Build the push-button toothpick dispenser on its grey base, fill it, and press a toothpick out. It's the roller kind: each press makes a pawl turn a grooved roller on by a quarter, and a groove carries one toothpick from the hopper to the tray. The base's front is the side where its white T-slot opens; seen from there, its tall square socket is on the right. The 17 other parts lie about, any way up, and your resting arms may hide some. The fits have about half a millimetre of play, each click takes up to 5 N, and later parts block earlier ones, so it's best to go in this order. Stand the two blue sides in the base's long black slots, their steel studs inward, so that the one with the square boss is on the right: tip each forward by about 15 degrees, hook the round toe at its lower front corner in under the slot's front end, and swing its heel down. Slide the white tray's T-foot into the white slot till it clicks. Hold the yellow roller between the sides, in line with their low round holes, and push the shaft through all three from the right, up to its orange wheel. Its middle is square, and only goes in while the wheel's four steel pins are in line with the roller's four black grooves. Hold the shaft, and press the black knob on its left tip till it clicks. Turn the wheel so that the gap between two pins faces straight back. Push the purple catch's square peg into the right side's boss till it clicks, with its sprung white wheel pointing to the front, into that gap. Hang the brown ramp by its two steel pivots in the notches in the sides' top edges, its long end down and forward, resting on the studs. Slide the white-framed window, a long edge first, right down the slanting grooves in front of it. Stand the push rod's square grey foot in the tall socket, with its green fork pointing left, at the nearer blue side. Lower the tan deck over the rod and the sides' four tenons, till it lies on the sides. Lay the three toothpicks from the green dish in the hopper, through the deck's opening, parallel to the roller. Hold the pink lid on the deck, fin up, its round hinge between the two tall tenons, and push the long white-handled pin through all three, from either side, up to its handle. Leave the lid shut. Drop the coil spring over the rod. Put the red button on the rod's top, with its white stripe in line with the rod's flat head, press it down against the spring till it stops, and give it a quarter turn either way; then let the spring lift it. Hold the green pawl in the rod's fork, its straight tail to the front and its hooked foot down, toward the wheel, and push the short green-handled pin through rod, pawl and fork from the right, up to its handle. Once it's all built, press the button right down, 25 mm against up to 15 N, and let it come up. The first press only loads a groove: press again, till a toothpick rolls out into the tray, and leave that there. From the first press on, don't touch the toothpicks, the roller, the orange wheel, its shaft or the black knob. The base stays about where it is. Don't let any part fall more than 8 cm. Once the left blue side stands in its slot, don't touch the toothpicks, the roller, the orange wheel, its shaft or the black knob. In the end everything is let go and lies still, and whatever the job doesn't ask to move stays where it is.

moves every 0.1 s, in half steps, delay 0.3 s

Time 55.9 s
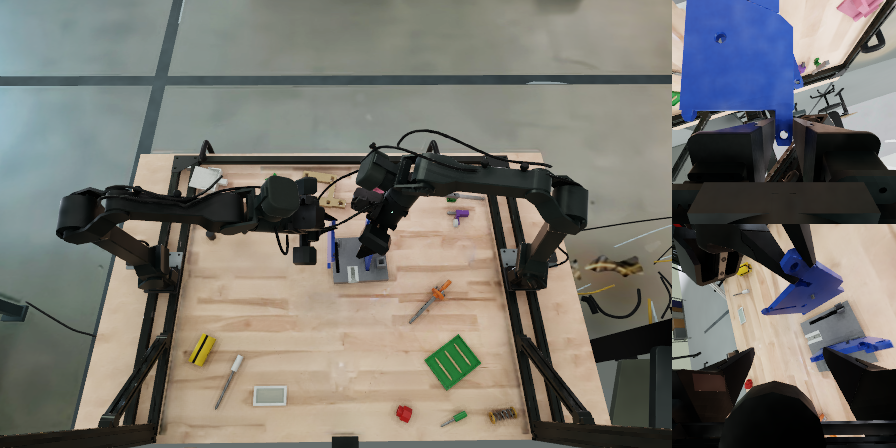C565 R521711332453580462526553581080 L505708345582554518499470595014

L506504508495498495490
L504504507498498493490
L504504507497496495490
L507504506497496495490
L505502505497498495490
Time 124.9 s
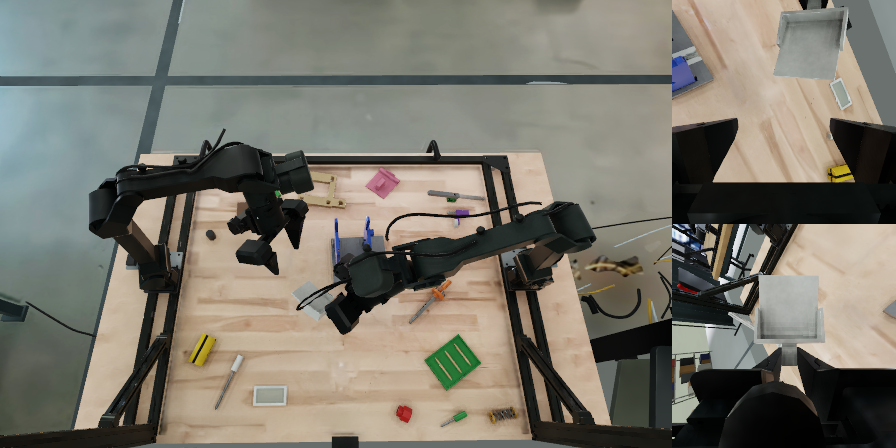C565 R503708293433571478549564559016 L481702320525584452459464416078

R507516504502512486490 L493510509507502498500
R509522507503516482490 L497504503
R509524505503516482490
R509526505502516484490
R509524505504516485490
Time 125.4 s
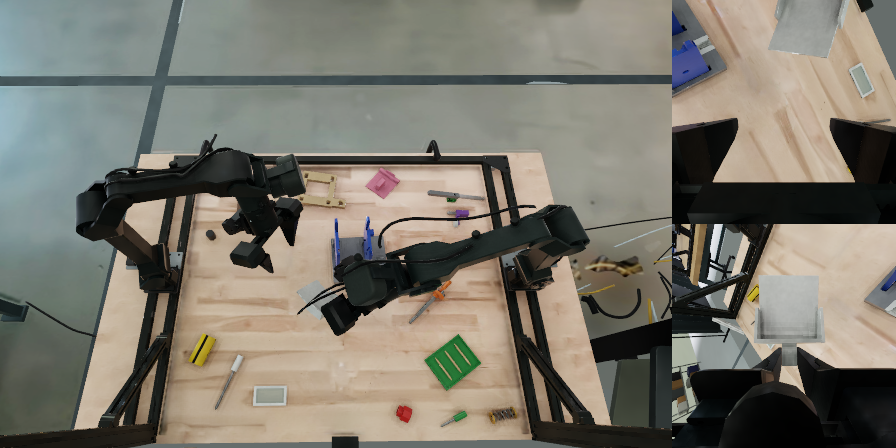C565 R505711294439578484559558555016 L478705323527587459456473414078

R511528505505516483490
R511526505507516483490
R509528507506516485490
R509528507508516486490
R507518504505512489490
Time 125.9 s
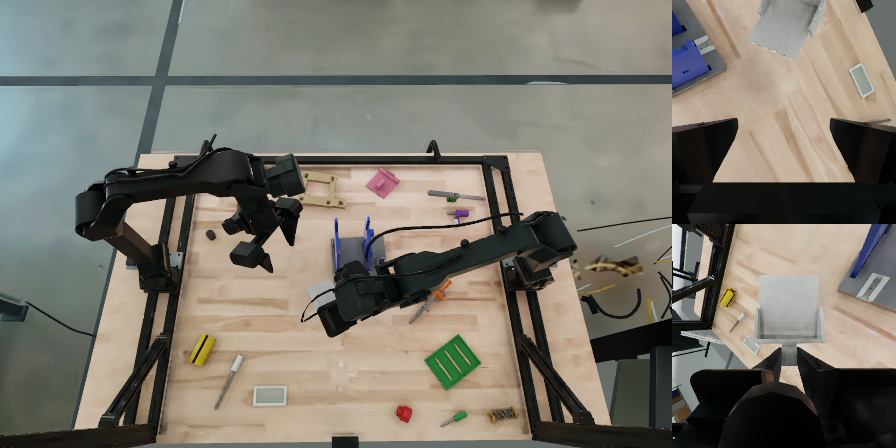C565 R508719295452587496576544547016 L478706323527587459456473414078

R505516504507510491490
R507524504507512490490
R509528507510514488490
R507520504507512490490
R507520506509512492490
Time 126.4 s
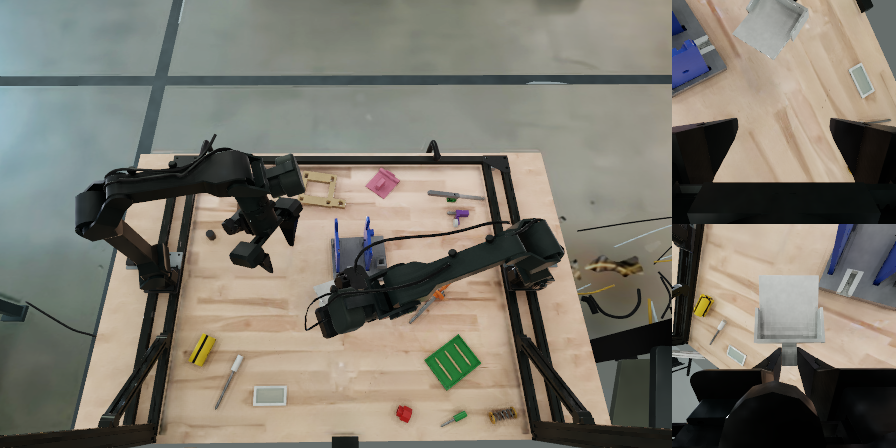C565 R510724296461592507585533540016 L478706323527587459456473414078

R509524507509512490490
R509528507511514491490
R509522507509512490490
R507522506509512492490
R509524507510512493490
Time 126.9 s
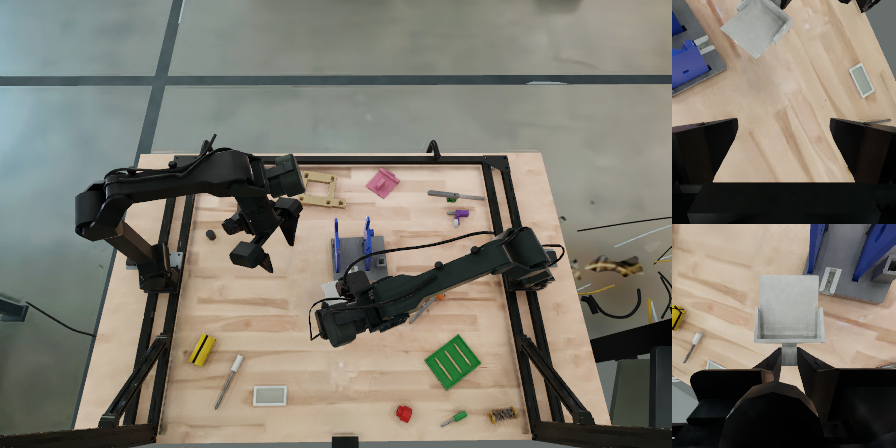C565 R512731298472594518592521533016 L478706323527587459456473414078

R508526509512512493490
R508526509512512493490
R506524508510510493490
R506522508510510493490
R506520508510510495490
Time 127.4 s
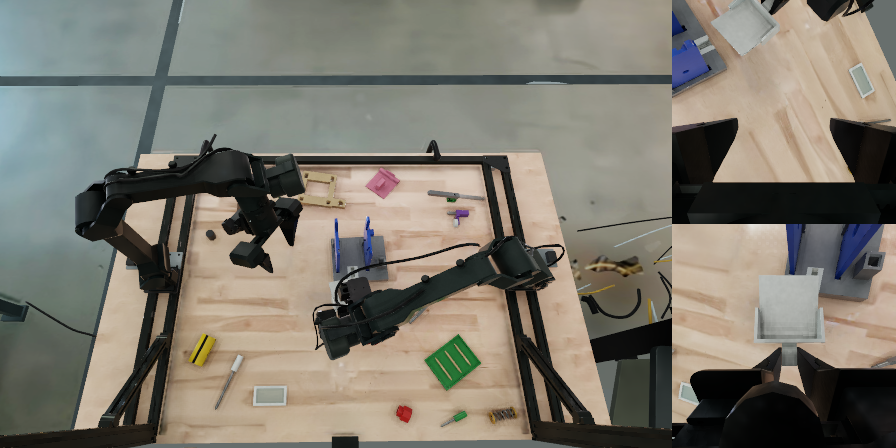C565 R515737300481593530596512524016 L478706323527587459456473414078

R506520508509508496490
R504518507509506496490
R503514505507506498490
R503512505505506497490
R502510509505504497490
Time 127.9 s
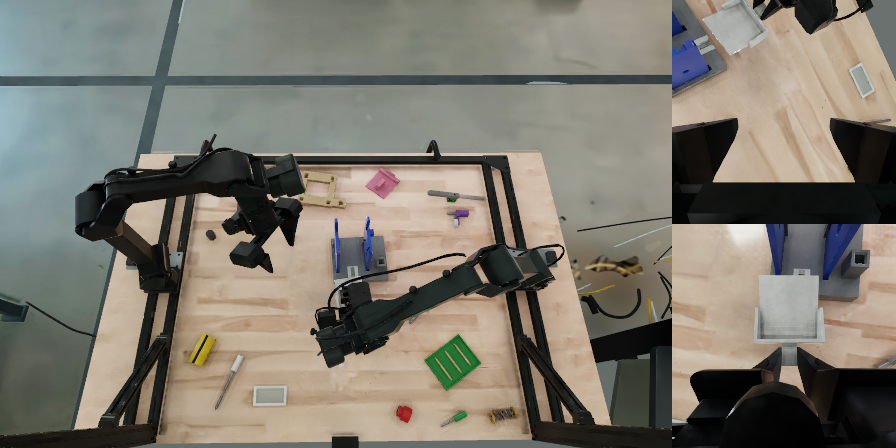C565 R516742302488591539598505518016 L478706323527587459456473414078

R500508508504504499490
R500508508504504499490
R501508504504504499490
R502508507
R502508507504502499490
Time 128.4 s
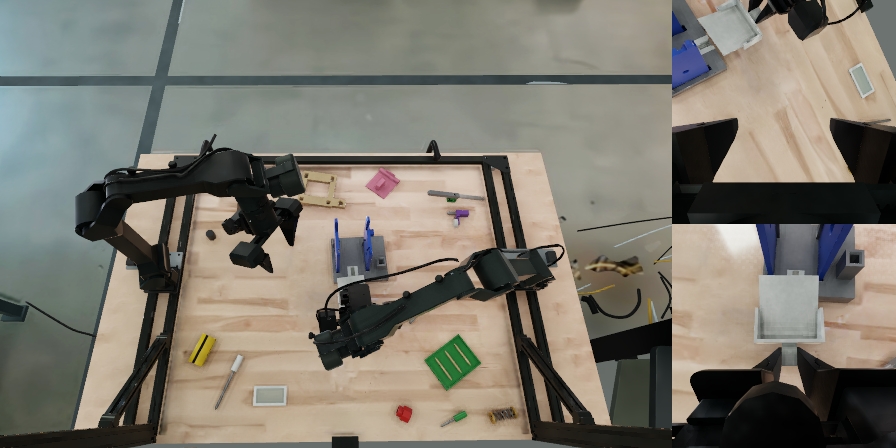C565 R517746303492589544599502514016 L478706323527587459456473414078

R502508507504504499490
R500506506
R500506506502504499490
R500506506
R500508506504502499490
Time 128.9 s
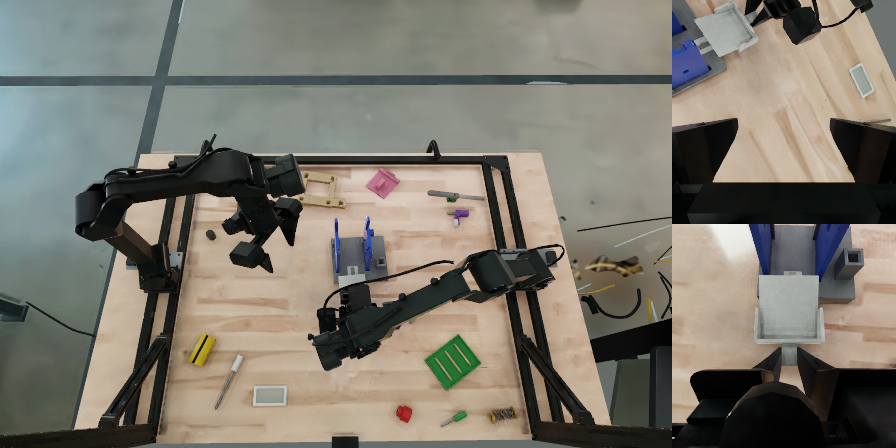C565 R518748305494588547599501511016 L478706323527587459456473414078

R502508507504504499490
R500508506
R499504504
hold
hold
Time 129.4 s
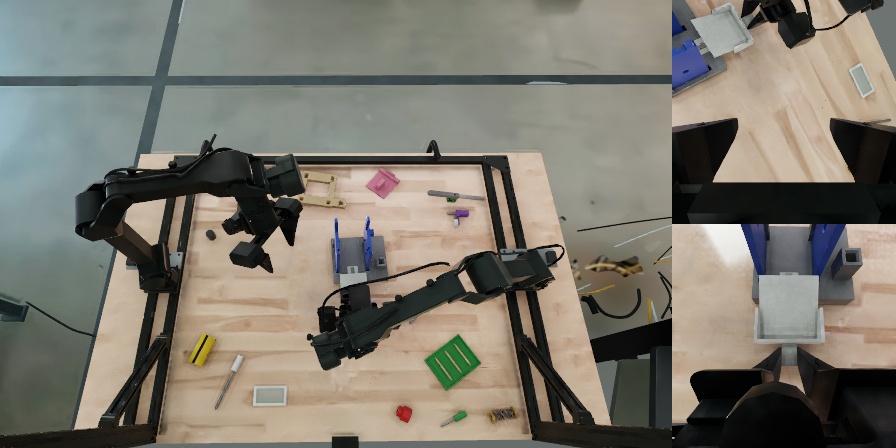C565 R518750306496587550600500508016 L478706323527587459456473414078

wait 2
R499498504502500501490
R500502508
R500502508
R498500508
R499500504
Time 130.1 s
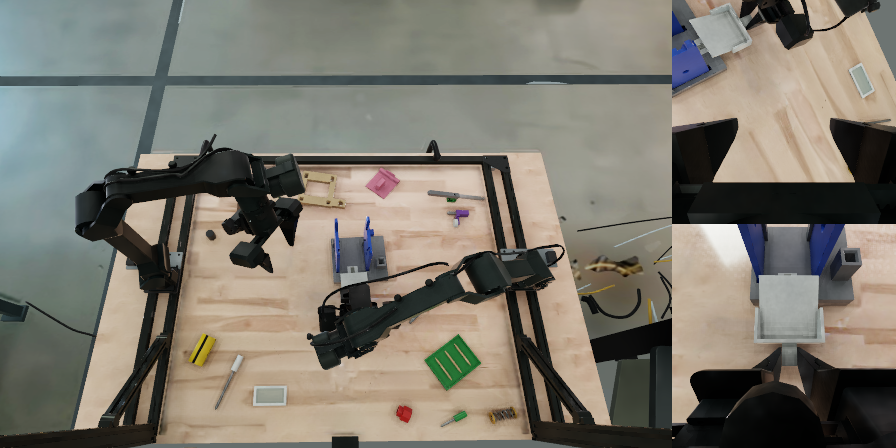C565 R518751307497586550600499508016 L478706323527587459456473414078

hold
hold
hold
hold
R501498504
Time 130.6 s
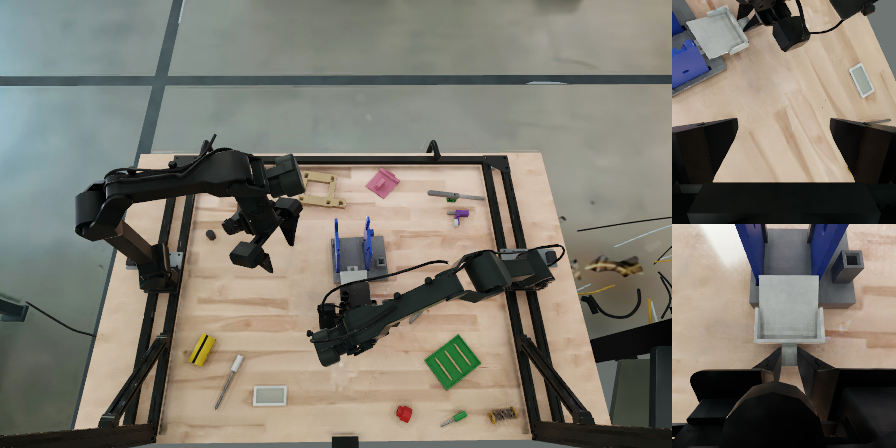C565 R518751308497586551600499508016 L478706323527587459456473414078

R500496508
R500498508
R498500508
R500500508
R500500508
R500502508
R497502510
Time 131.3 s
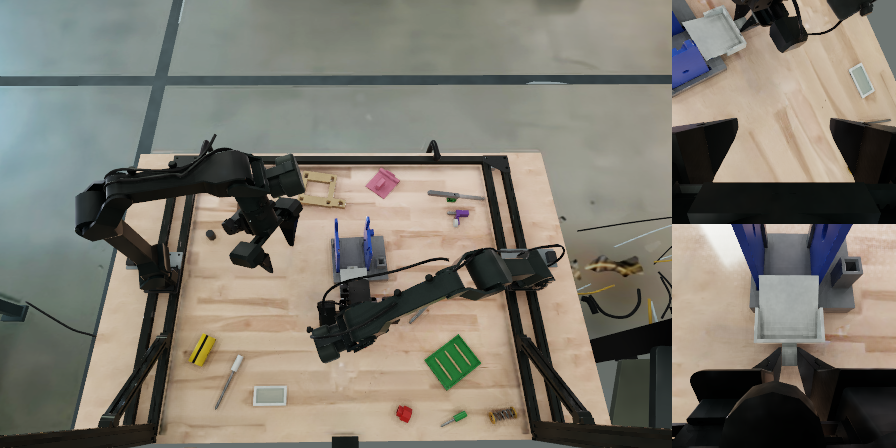C565 R518750310497586551600499508016 L478706323527587459456473414078

R498500508
R499502510
R501504513
R501504511
hold
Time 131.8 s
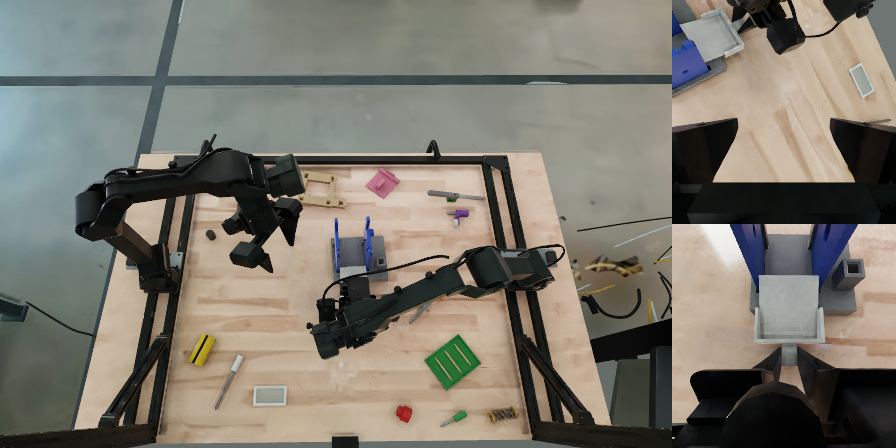C565 R518751311496587550600500508016 L478706323527587459456473414078

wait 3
R499500504502500501490
R500502508
R501502513
R500500515
R499500512
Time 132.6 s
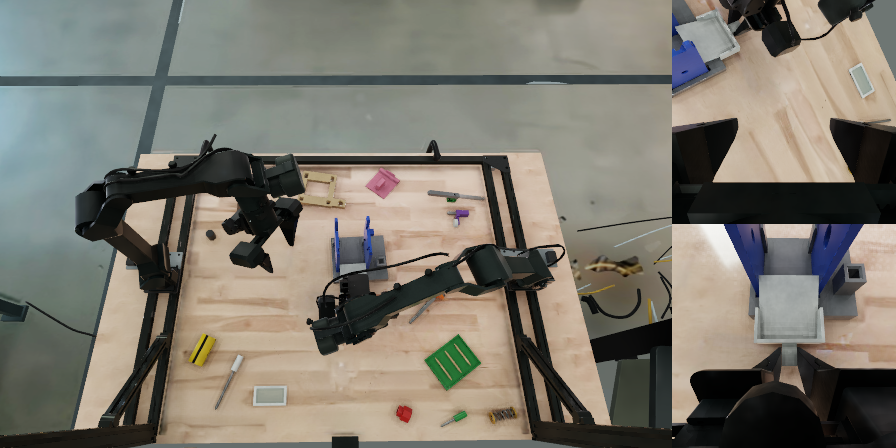C565 R518751313496586551600500508016 L478706323527587459456473414078

R499500512
R500502506
R500502508
R499500510
R499500512
